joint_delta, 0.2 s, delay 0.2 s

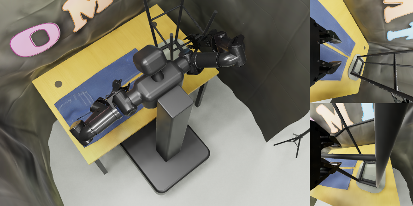R joints 132 -23 -87 -148 177 25 -5, 187 -387 418, 67 28 -69, -73 8 -67, 45. L joints -1 79 -60 -137 38 0 6, 259 82 261, 45 -78 -43, -87 -50 0, 55. Camera -658 515 2400, 29 -22 -93, -60 -80 0

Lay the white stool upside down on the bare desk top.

R503580499556495635490501 L500500500500500500500501
